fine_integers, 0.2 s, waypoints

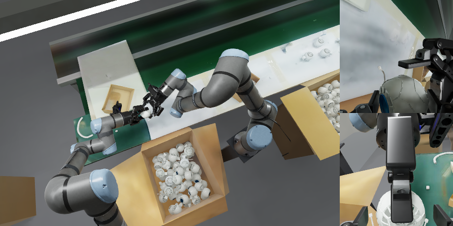R 485 -77 195, -13 89 -45, 97 2 -23, 88. L 485 -83 195, -10 -86 -50, 20 -51 84, 67. Camera 81 22 1379, 26 -18 -95, -57 -82 0
48470,-7716,19537,-15809,-14029,-7221,8760,48465,-8323,19451,20992,1574,-2238,6659

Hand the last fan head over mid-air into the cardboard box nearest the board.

48696,-8890,20104,-15810,-14026,-7219,8720,48469,-8283,19552,20999,1576,-2228,2676
